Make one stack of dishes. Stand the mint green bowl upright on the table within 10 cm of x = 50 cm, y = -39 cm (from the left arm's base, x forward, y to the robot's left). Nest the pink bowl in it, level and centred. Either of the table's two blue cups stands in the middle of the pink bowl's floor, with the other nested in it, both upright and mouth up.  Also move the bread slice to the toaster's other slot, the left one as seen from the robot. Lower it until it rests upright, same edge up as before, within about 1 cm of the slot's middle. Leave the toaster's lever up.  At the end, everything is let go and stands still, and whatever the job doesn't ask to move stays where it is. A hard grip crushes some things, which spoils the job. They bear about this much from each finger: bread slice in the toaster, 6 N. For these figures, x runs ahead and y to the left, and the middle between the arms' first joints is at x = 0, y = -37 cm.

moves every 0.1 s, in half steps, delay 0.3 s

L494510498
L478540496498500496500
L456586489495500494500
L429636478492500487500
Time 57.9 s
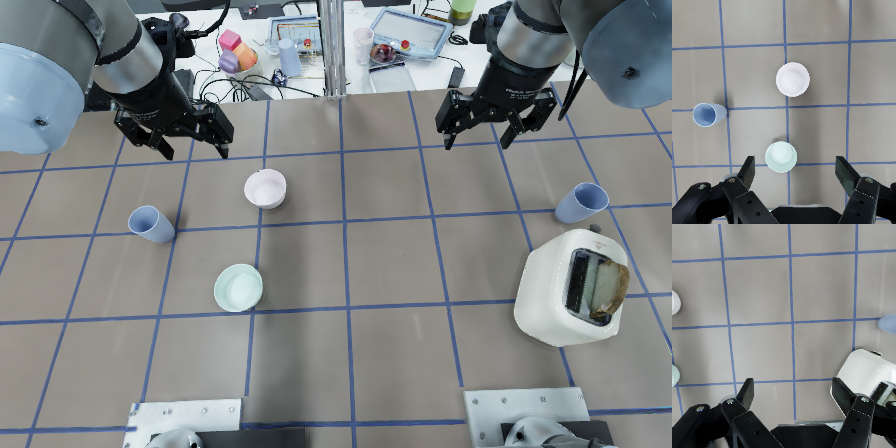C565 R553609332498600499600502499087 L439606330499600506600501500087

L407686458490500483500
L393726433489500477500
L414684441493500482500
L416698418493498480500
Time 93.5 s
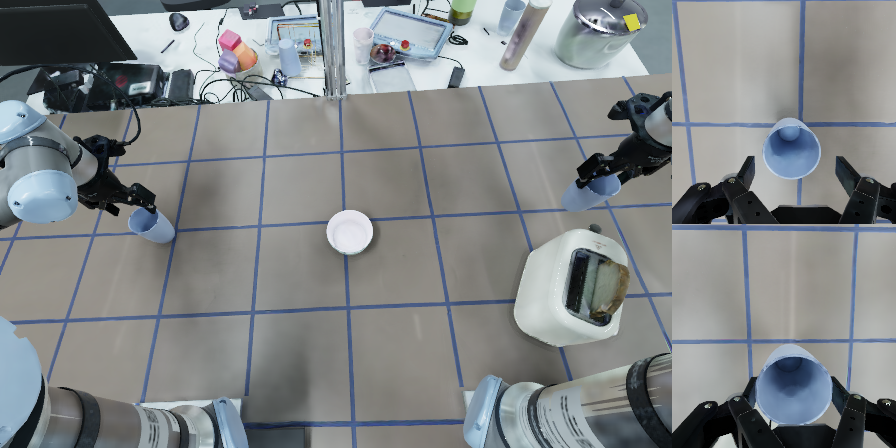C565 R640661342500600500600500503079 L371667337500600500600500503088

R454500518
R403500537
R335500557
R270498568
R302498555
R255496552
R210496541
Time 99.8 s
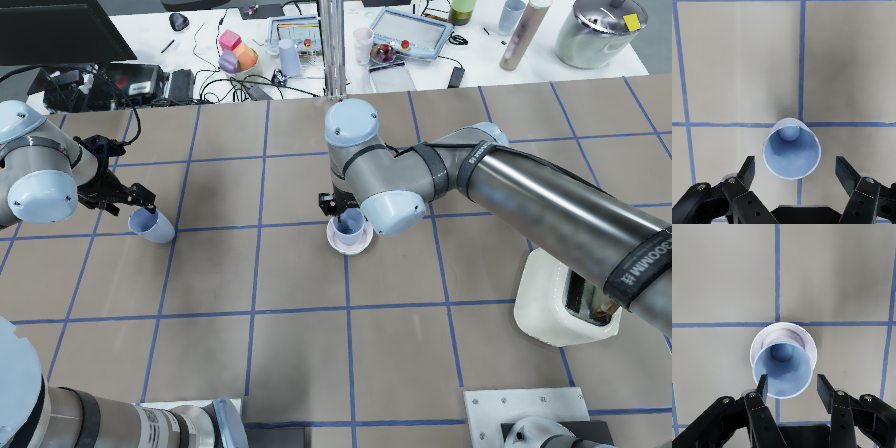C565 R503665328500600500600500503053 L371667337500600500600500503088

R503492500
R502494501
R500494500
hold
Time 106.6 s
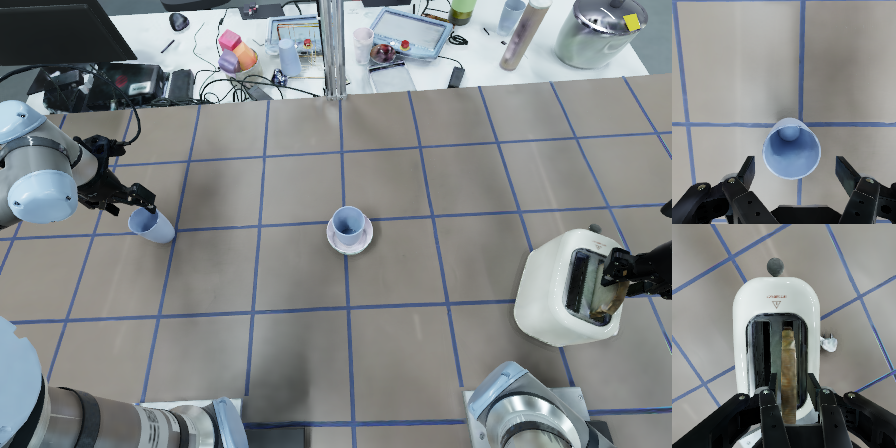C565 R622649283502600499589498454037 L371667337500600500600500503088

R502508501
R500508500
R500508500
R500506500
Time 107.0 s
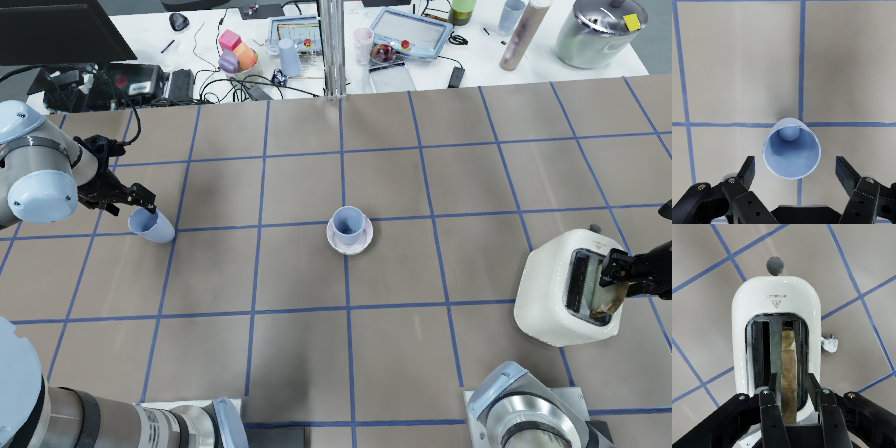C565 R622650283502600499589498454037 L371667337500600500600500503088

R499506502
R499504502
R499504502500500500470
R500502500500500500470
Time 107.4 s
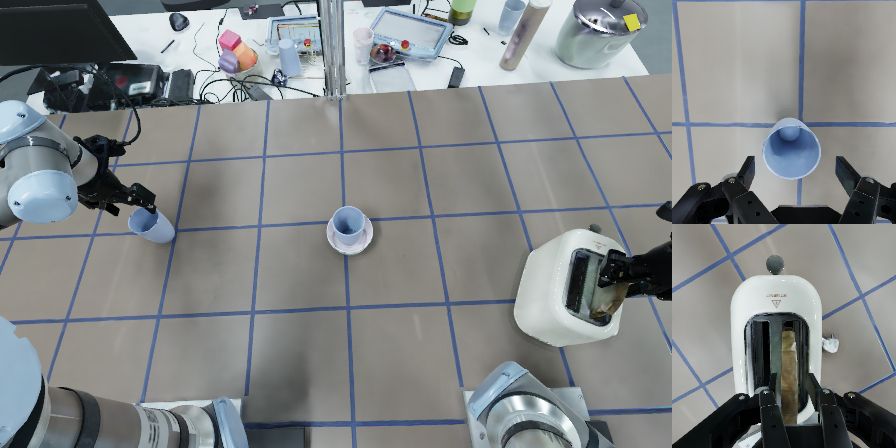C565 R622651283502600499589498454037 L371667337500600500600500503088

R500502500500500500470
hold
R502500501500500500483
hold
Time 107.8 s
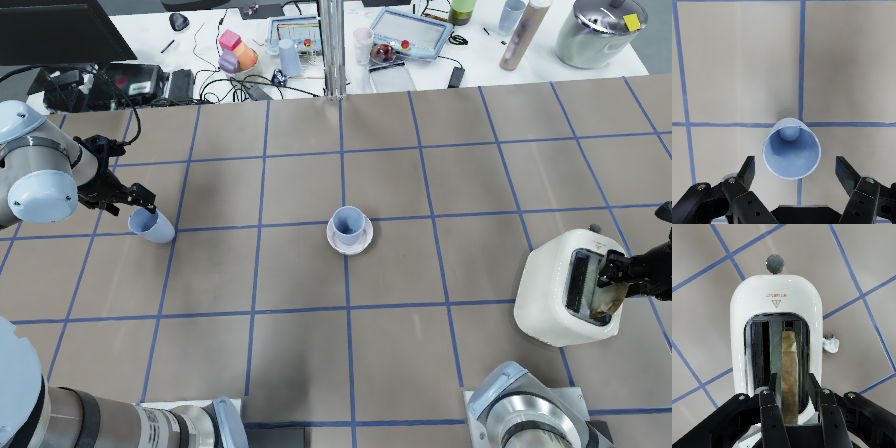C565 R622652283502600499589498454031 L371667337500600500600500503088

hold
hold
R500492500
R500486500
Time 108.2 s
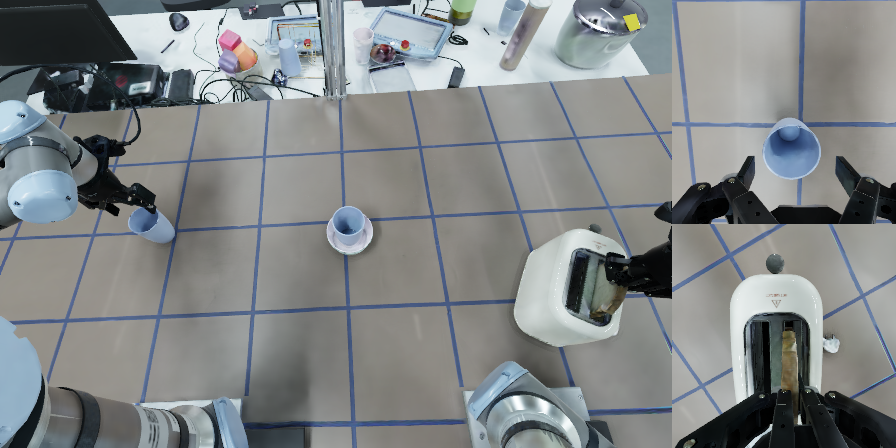C565 R622652283501600499589498454007 L371667337500600500600500503088

R500464500498500499500
R500444500498500496500
R500414500496500495500
R500390500498500493500
R493394502498500493500
R488404506
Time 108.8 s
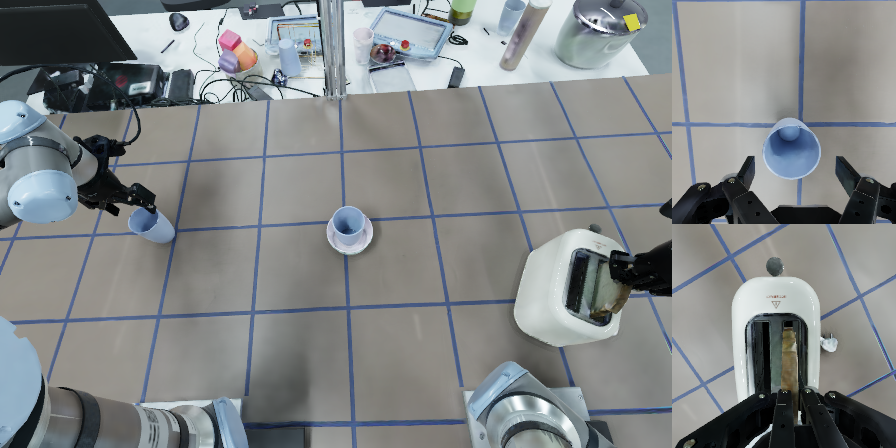C565 R622648283502600499589498454007 L371667337500600500600500503088

R488432503
R490456503
R493476502
R497486500
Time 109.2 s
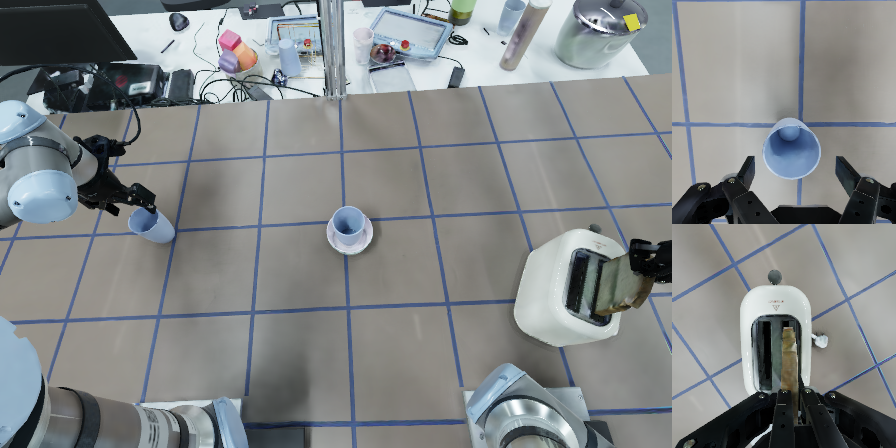C565 R622637283504600498589495454007 L371667337500600500600500503088

R497492500
R498496499
hold
hold
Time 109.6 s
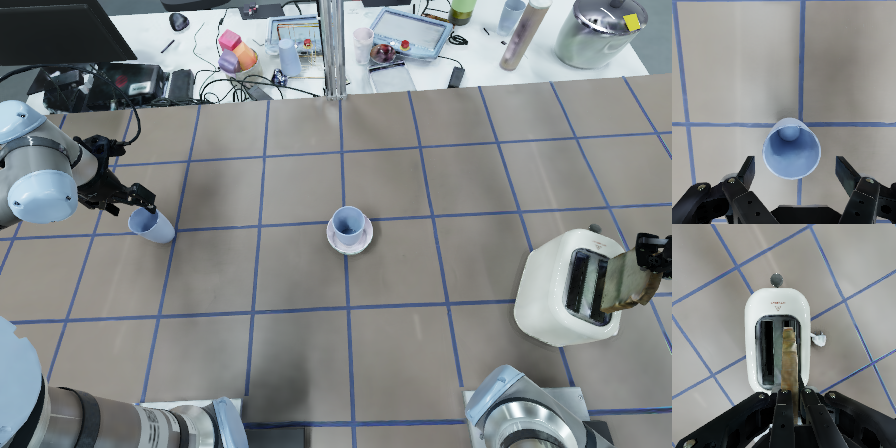C565 R621633283505600498589495454007 L371667337500600500600500503088

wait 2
R491502506
R482504511
R472508517
R467510521
R465512524
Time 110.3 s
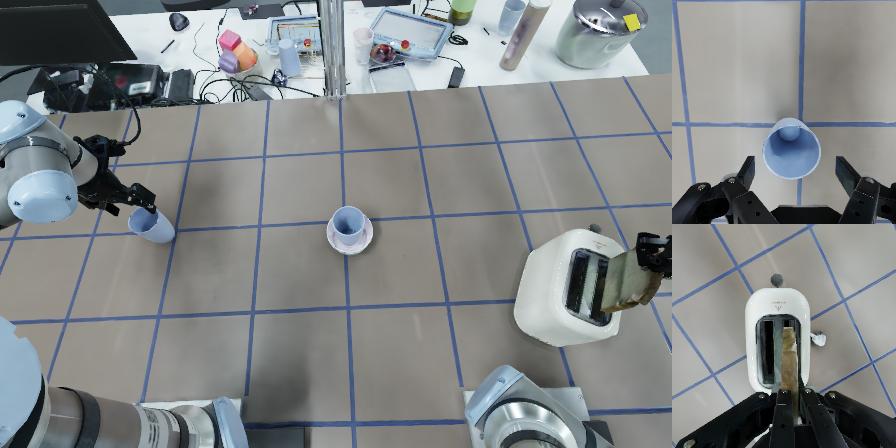C565 R620632283505600498589494454007 L371667337500600500600500503088

R463514523
R467520521
R472526517
R482534511
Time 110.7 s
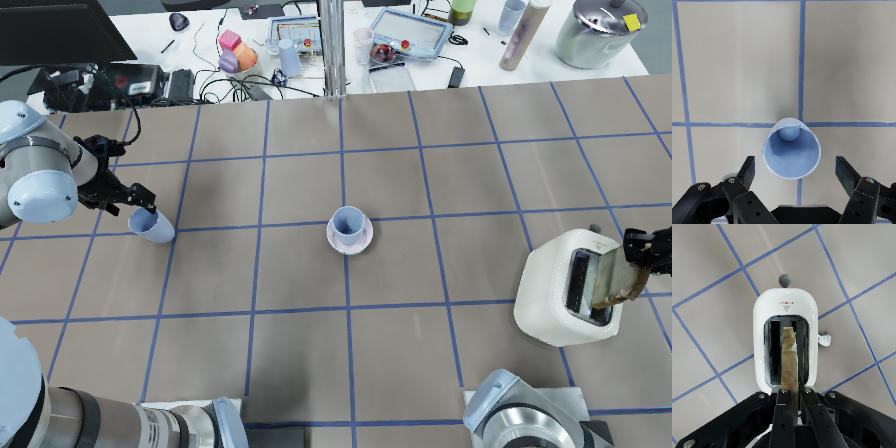C565 R617633286505600498589494454007 L371667337500600500600500503088

R490540507
R495546504
R496548502
R499548502
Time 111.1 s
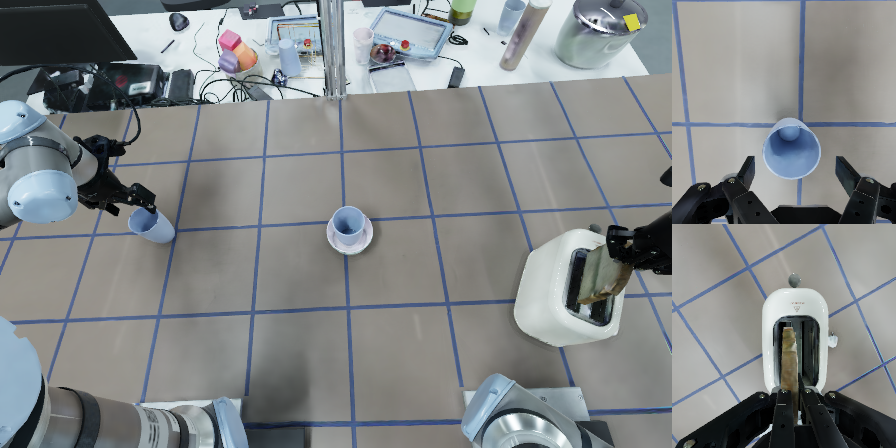C565 R613636288505600498589494454007 L371667337500600500600500503088

R500548500
R500550500
R500550500
R500550500
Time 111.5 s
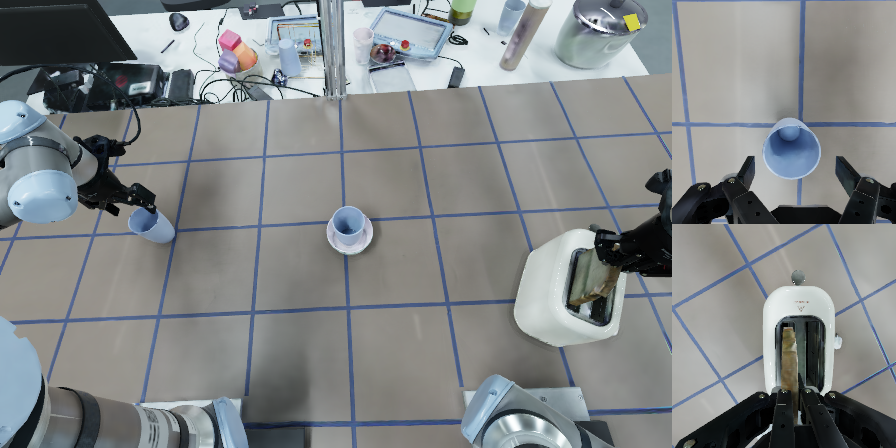C565 R613641288505600498589494454007 L371667337500600500600500503088

R500550500
R500542500
R498536499
R498526499
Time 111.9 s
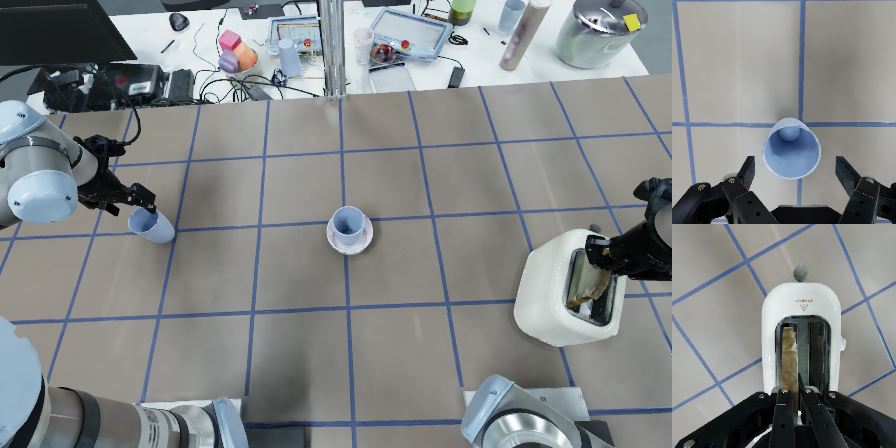C565 R613646288505600498589494454007 L371667337500600500600500503088

R498520499
R500514500499500502540
R500508500499500502540
R500506500499500502540
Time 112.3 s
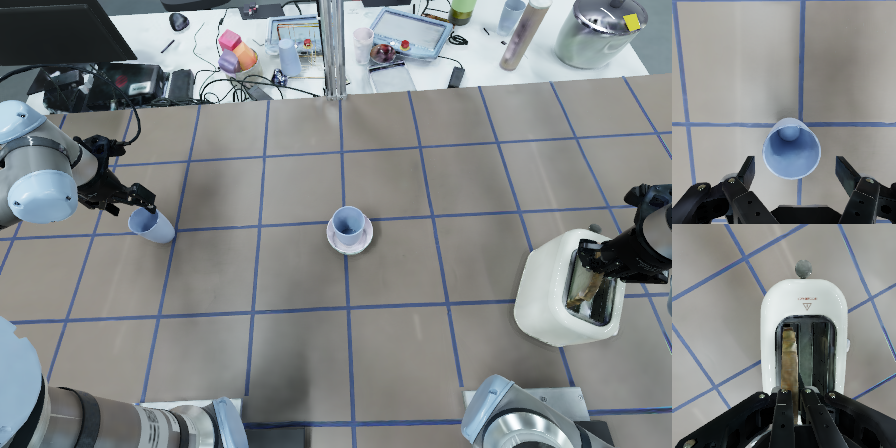C565 R613650288505600498589494454007 L371667337500600500600500503088

R500504500499500502540
R500496500500500500540
R500488500500500500540
R500468500500500500539
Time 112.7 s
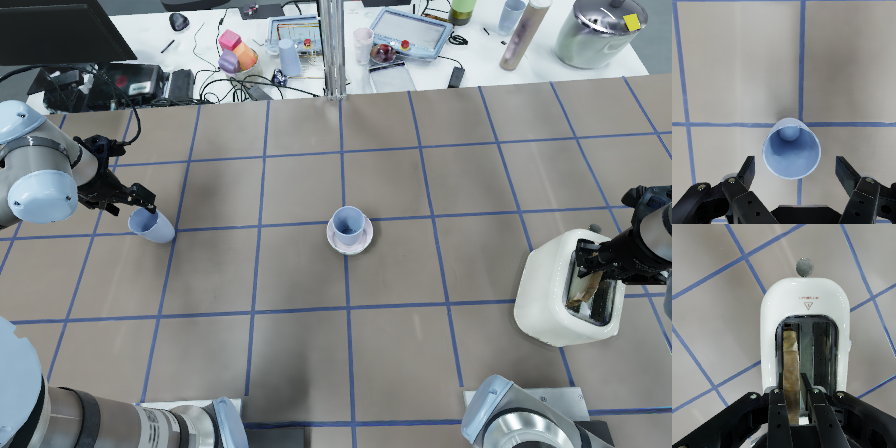C565 R613651288505600498589494454028 L371667337500600500600500503088

R502450501500500500540
R500422500500500500529
R500402500500500500515
R500392500
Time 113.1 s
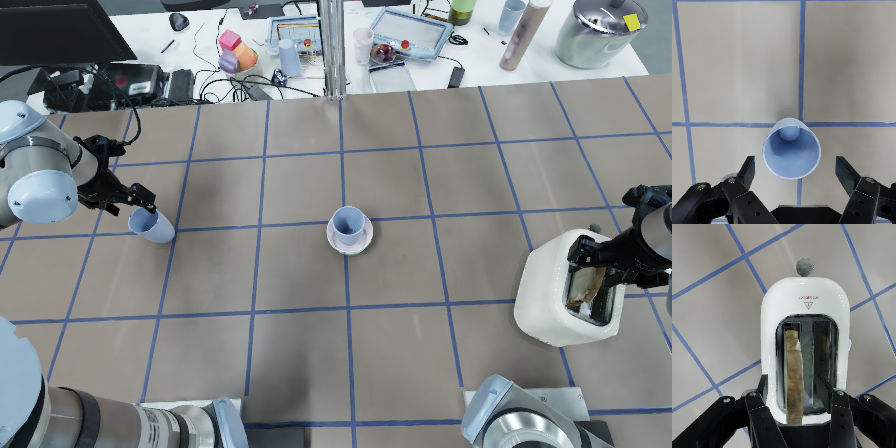C565 R613650288505600497589495454065 L371667337500600500600500503088

R500388500
R501402498
R501418498
R501444498
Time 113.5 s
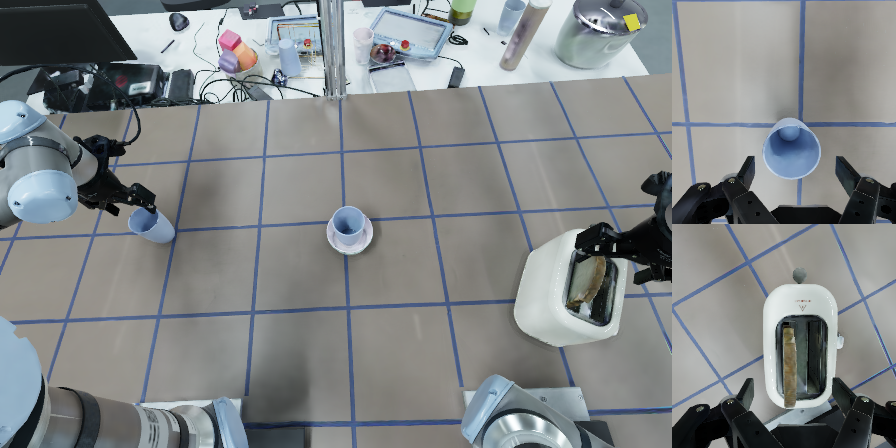C565 R613638288504600497589495454087 L371667337500600500600500503088

R500464500
R500480500
R500488500
R500494500
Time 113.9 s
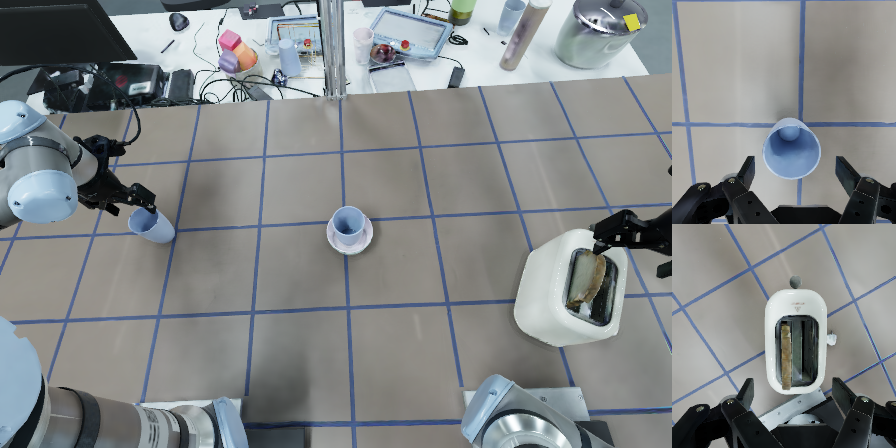C565 R613630288504600497589495454087 L371667337500600500600500503088

R500496500
hold
hold
hold
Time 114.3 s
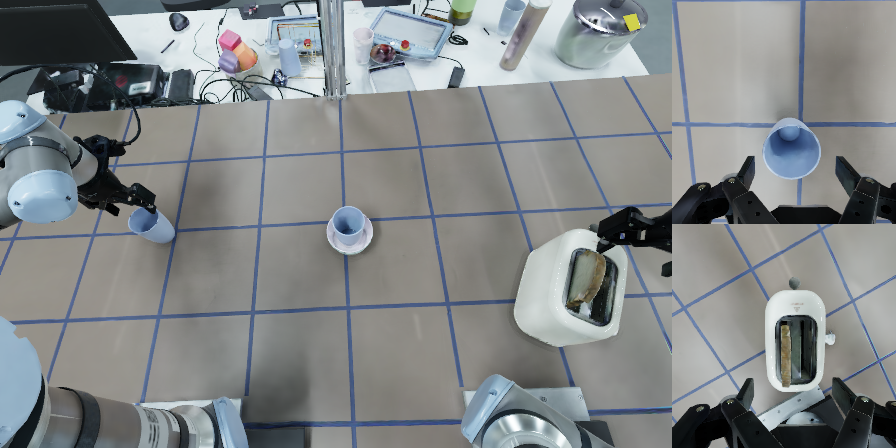C565 R613628288504600497589495454087 L371667337500600500600500503088

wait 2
L500510497
L499520494
L498532493
L499540492
L498544493
L498546496
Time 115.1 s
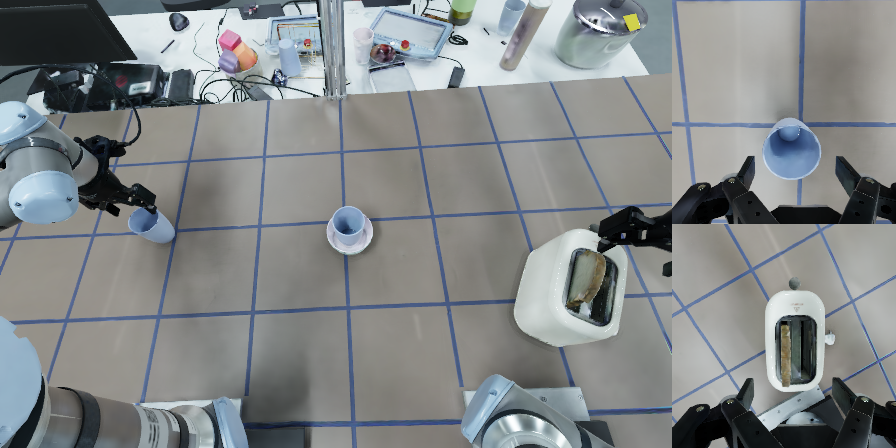C565 R613628288505600497589495454087 L371668337500600500600500504088

L500548497
L498548499
L500542500
L500534500
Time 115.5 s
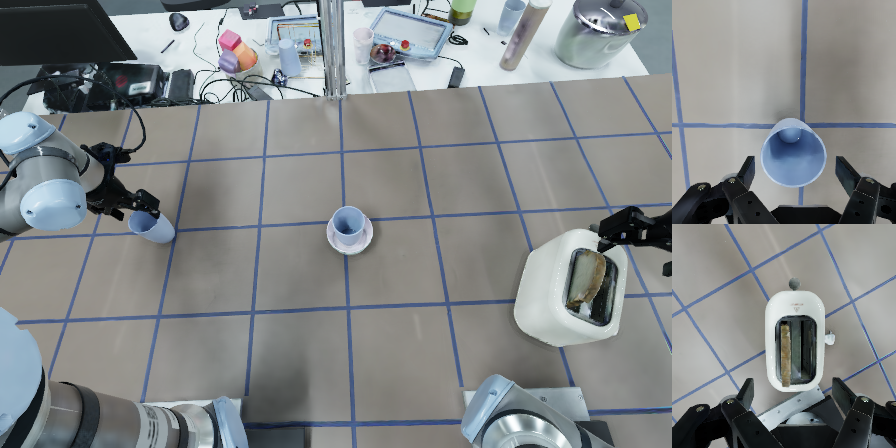C565 R613628288505600497589495454087 L371673336500600500600500504088

L500524500
L501518498
L501512498500500500460
L501508498500500500460
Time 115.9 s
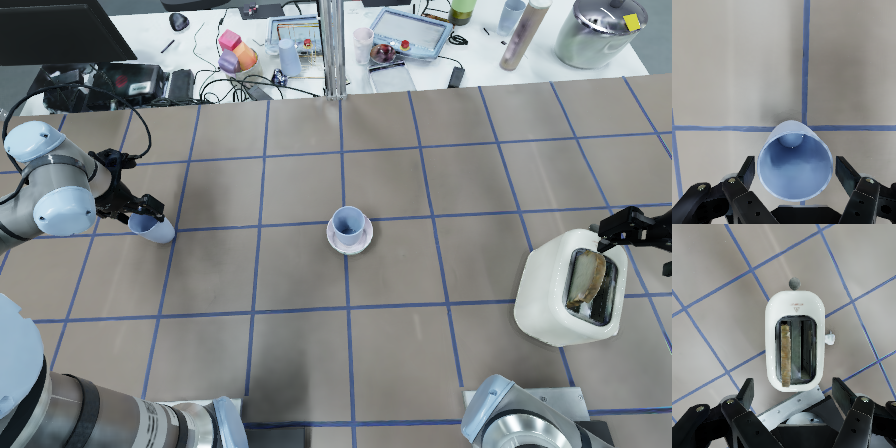C565 R613628288505600497589495454087 L371678336500600500600500504088

L501506498500500500460
L500504500
L500496500500500500460
L500488500500500500460
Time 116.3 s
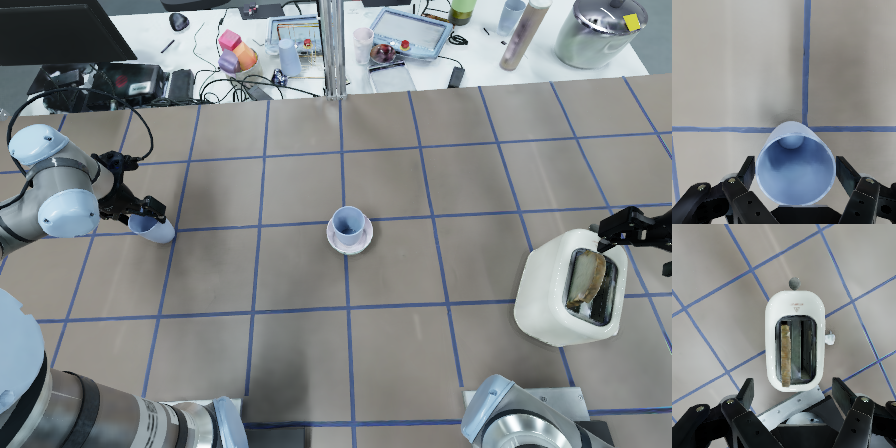C565 R613628288505600497589495454087 L371679336500600500600500504083

L500470500500500500460
L501452498
L510432500
L523420499
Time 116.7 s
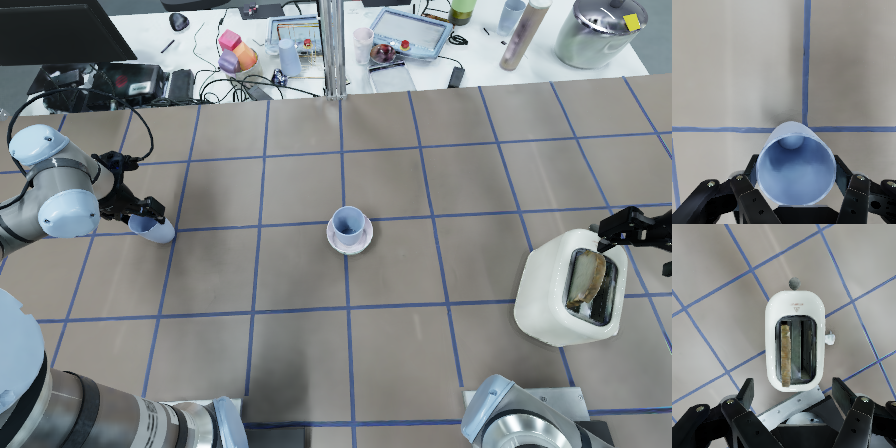C565 R613628288505600497589495454087 L371679336500600500600500504079

L528426499
L530434500
L523454499
L514470501
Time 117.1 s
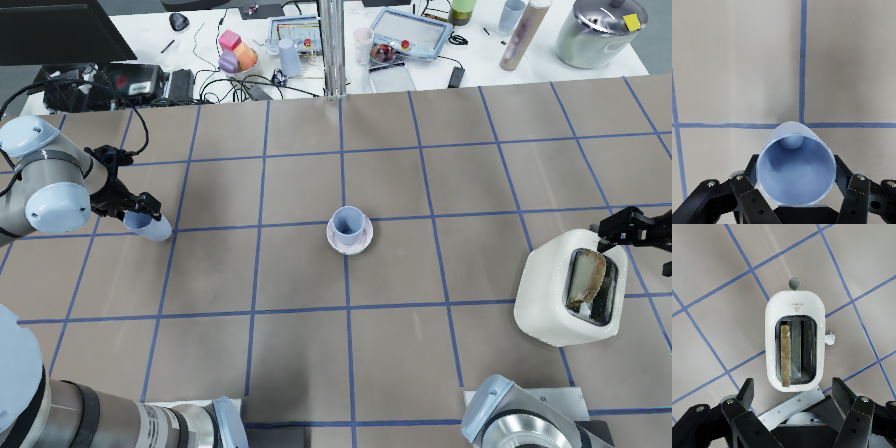C565 R613628288505600497589495454087 L372673336500600500600500504079

L509482502
L504488501
L502492501
L502494501
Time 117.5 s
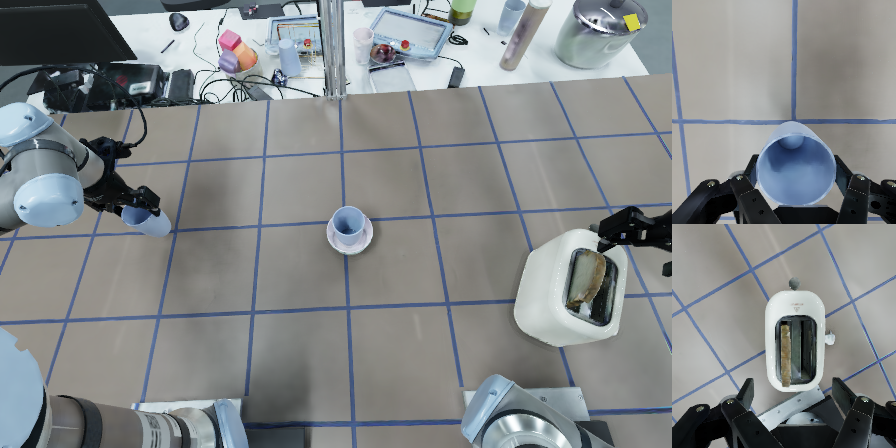C565 R613628288505600497589495454087 L375667335500600500600500504079

hold
hold
hold
hold
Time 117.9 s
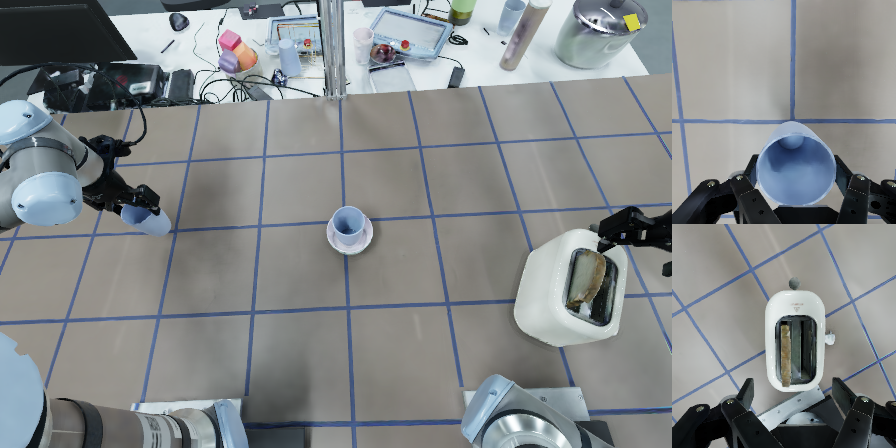C565 R613628288505600497589495454087 L375666335500600500600500504079

hold
L511500506
L541492518
L591482538
L653470556
L719458568
L780446569
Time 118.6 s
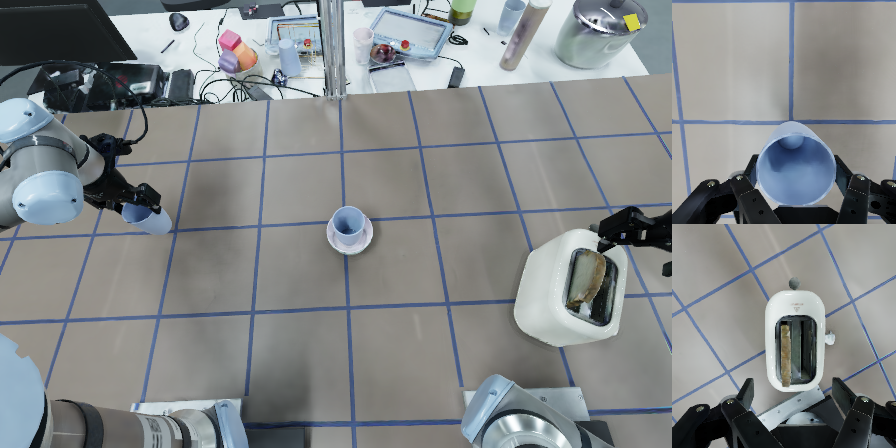C565 R613628288505600497589495454087 L378664337500600500600500504079

L733456551
L771448537
L701464522
L748454508
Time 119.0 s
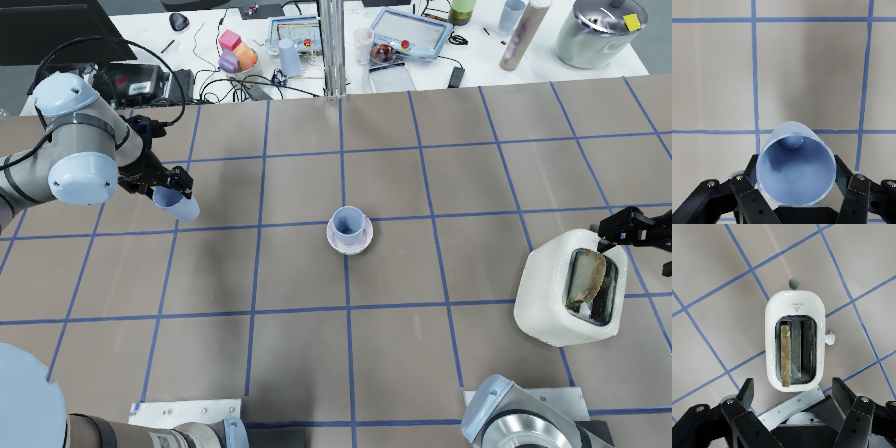C565 R613628288505600497589495454087 L400660344500600501600500504079

L793446488
L744456484
L779448460
L703462464
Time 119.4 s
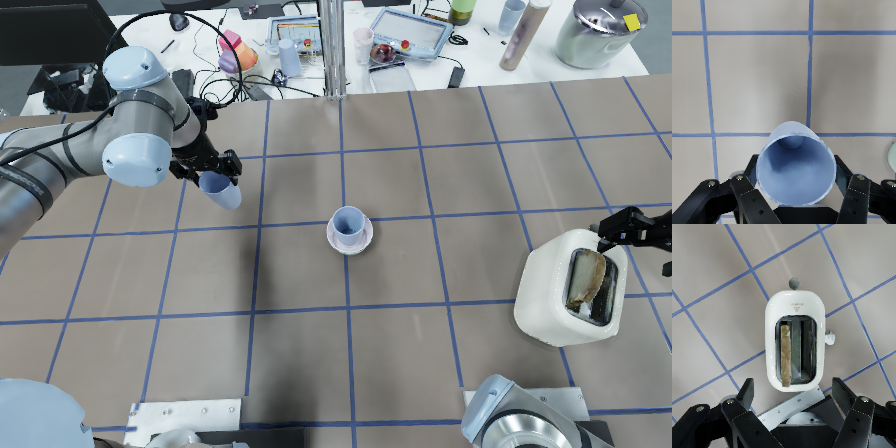C565 R613628288505600497589495454087 L429654348500600501600500504079

L730456442
L743454424
L696464434
L694462423
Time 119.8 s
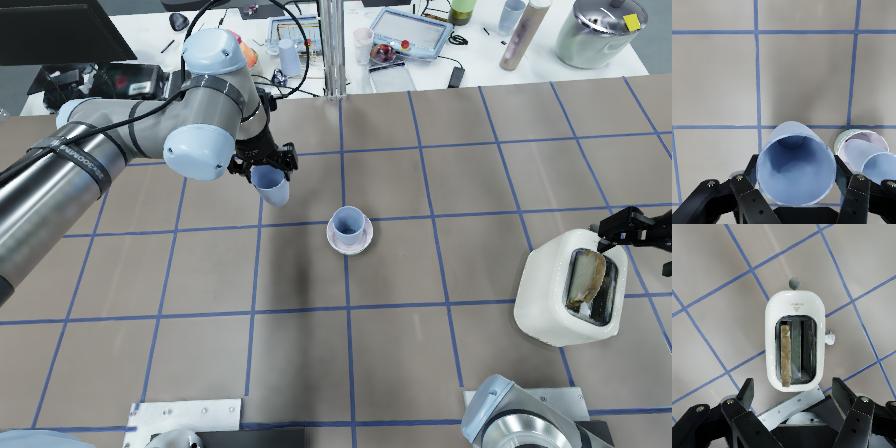C565 R613628288505600497589495454087 L463647344500600501600500504079

L672466423
L639474434
L599482451
L558490469
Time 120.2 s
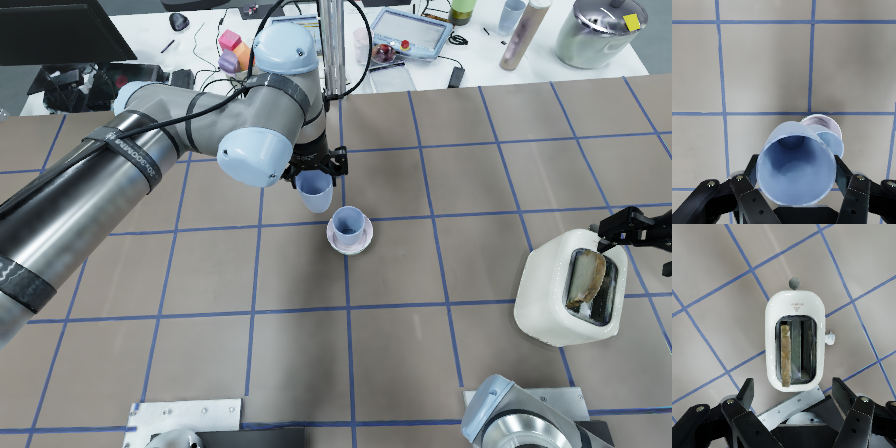C565 R613628288505600497589495454087 L485643337500600501600500504079

L530496483
L514500491
L505502496
L503504500
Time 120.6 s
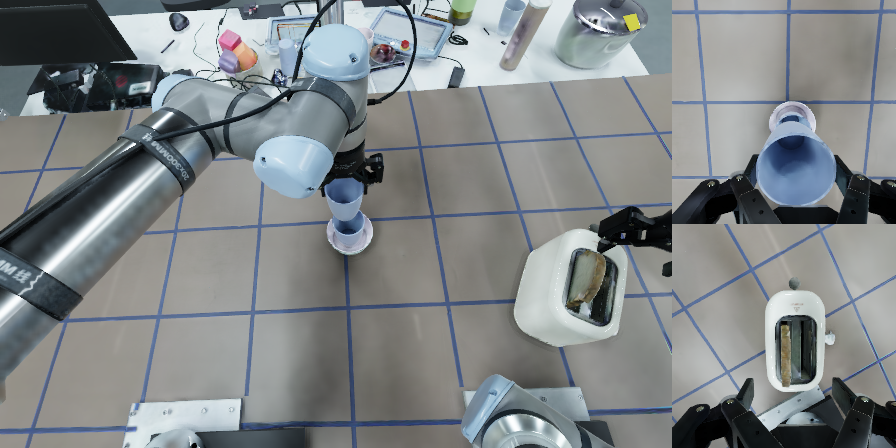C565 R613628288505600497589495454087 L499640330500600501600500504079

hold
hold
hold
L500512500
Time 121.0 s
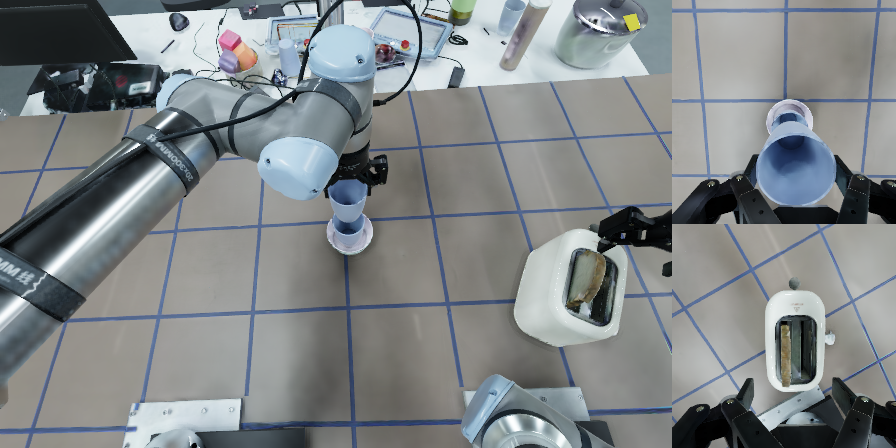C565 R613628288505600497589495454087 L500640330500600500600500504079

L498522499
L498532499
L498540499
L497544500
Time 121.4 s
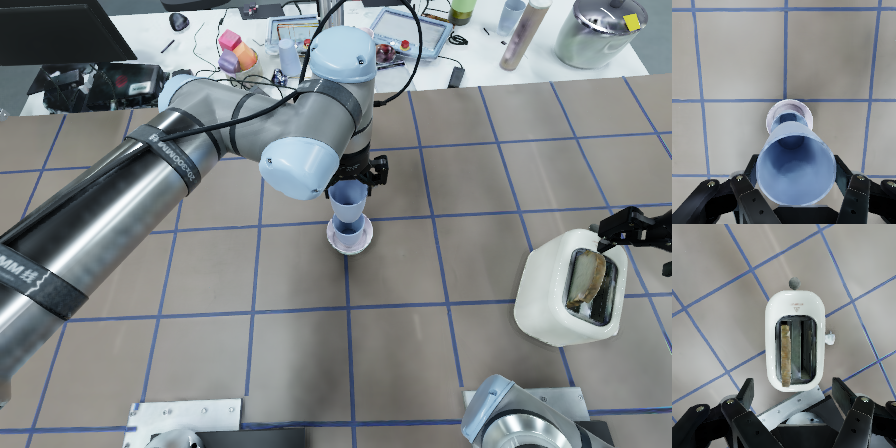C565 R613628288505600497589495454087 L500640330500600500600500504079

L497546500
L497548500
L497548500
L498548499
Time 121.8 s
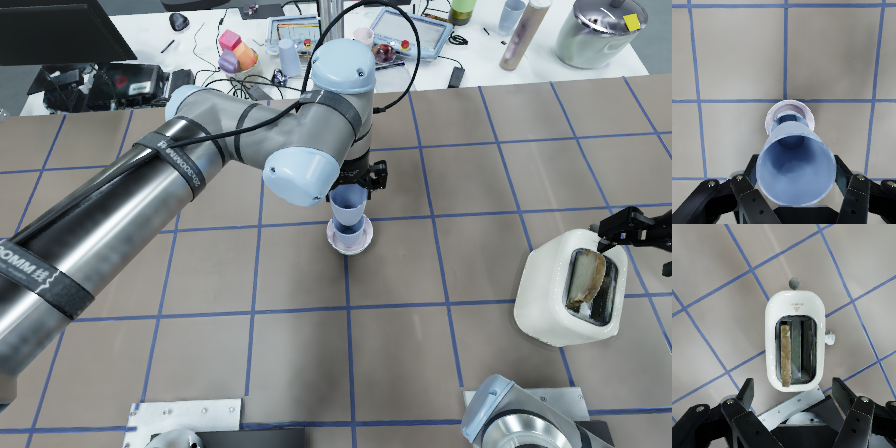C565 R613628288505600497589495454087 L500645330500600500600500504079

L498548499
L498548499
L498548499
L498548499
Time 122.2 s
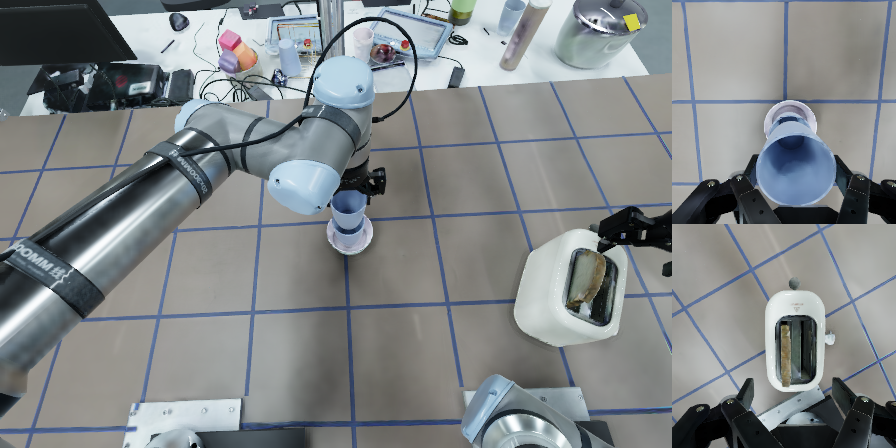C565 R613628288505600497589495454087 L500650330500600500600500504079

L498548499
L498548499
L497548500
L497540500
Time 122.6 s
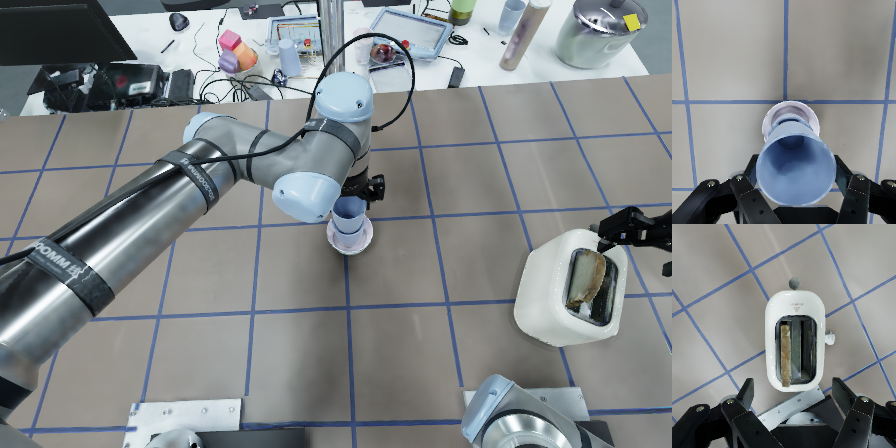C565 R613628288505600497589495454087 L500656330500600500600500504079

L499534502
L500524500
L500516500
L498510499500500500514
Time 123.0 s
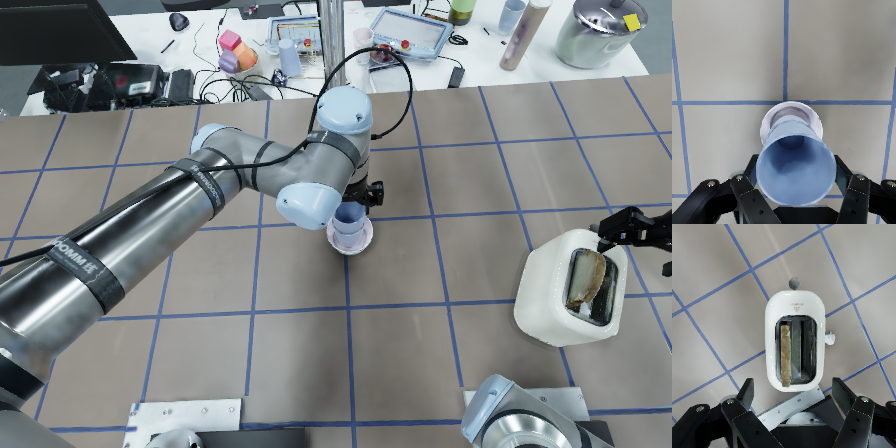C565 R613628288505600497589495454087 L500662330500600500600500504079

L498506499500500500509
L498504499500500500509
L498504499500500500509
L498494499500500500509
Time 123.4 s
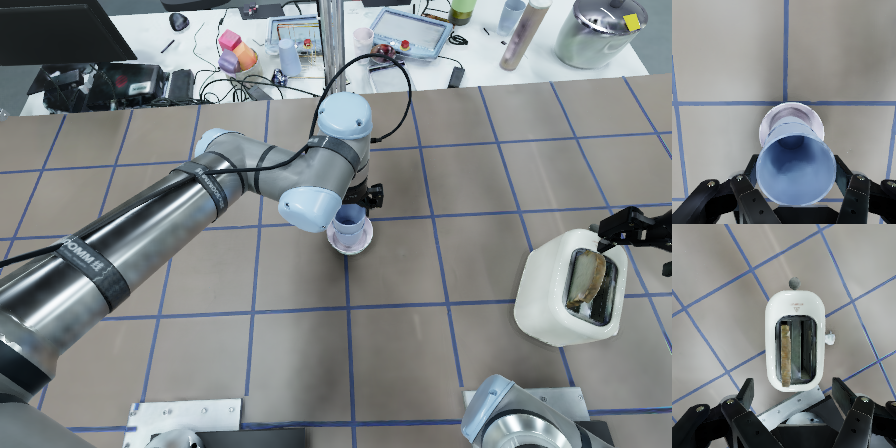C565 R613628288505600497589495454087 L500664330500600500600500504079

L500486500
L500466500
L499446502
L500416503
